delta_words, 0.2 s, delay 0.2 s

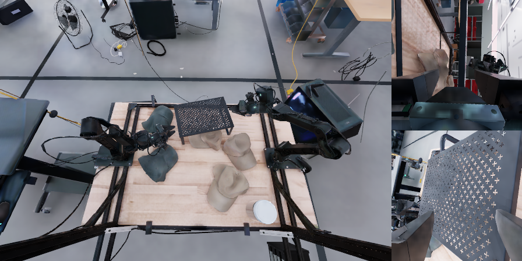R 205 729 475, -86 46 23, 51 81 29, 56. L -130 802 388, 84 11 52, 10 -99 5, 57. Camera 927, 0 90 43, 100 0 0

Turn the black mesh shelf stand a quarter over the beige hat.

R right 2 down 19 away 48 tipnear 9 cw 7 tipleft 14 close 1 L right 0 tipaway 0 close 1
